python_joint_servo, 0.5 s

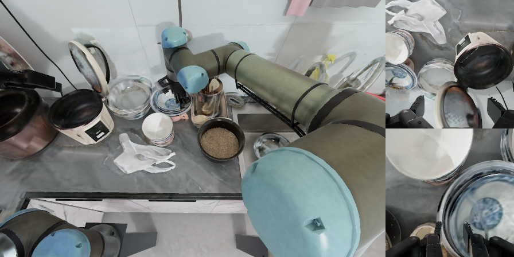R joints 117 -62 79 -110 -90 82, 548 77 356, 4 3 -100, 82 58 5, 33. L joints 72 -127 111 -105 -83 -16, 378 407 620, 51 -2 -86, 0 100 -3, 87. Camera 68 -4 943, 51 3 -86, 3 -100 -2
right.servo_j([2.038, -1.089, 1.386, -1.918, -1.567, 1.436])
right.gripper.move(0.033)
left.servo_j([1.255, -2.211, 1.938, -1.827, -1.440, -0.271])
left.gripper.move(0.087)

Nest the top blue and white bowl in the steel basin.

right.servo_j([2.038, -1.058, 1.440, -2.003, -1.567, 1.436])
right.gripper.move(0.000)
